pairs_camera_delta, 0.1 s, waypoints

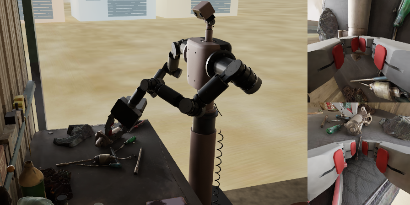R -194 153 2020, -32 68 -66, -94 -12 33, 24. L -249 193 1809, -50 67 54, 72 68 -17, 11. Base. Camera 856, 0 -94 -34

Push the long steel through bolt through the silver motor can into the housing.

R: position x=-4 y=-1 z=+1 rotation rx=+0.5 ry=+1.0 rz=+0.2 grip=+1 | L: position x=+0 y=+2 z=+1 rotation rx=-0.3 ry=+0.1 rz=-0.2 grip=-1 | base forward=+0 left=+0 turn_left=+0.0
